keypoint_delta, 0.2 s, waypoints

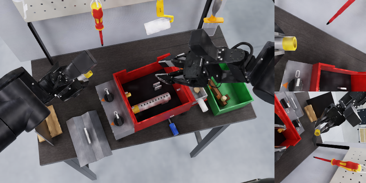R 72 685 353, -81 53 23, 25 -3 97, 36. L -175 781 374, 24 81 53, 59 31 -74, 26. Camera 953, 0 92 39, 100 0 0

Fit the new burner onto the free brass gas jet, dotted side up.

R497501501500502496502502505 L497477487495478534521496492
